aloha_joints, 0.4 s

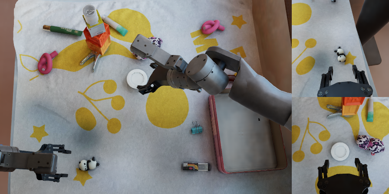R joints 52 39 -83 -97 58 44 1, 415 -15 79, 27 48 -84, 87 -49 0, 71. L joints -39 91 92 -119 -21 -6 -36, 170 207 78, -6 -64 -77, -100 8 0, 54. Camera 154 9 846, 25 -3 -97, -1 -100 2
[-0.688, 1.581, 1.597, -2.073, -0.369, -0.107, -0.630, 0.74, 0.916, 0.682, -1.453, -1.686, 1.012, 0.766, 0.017, 0.98]

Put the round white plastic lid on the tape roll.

[-0.688, 1.581, 1.597, -2.073, -0.369, -0.107, -0.630, 0.72, 0.908, 0.676, -1.452, -1.694, 1.024, 0.795, -0.014, 1.00]
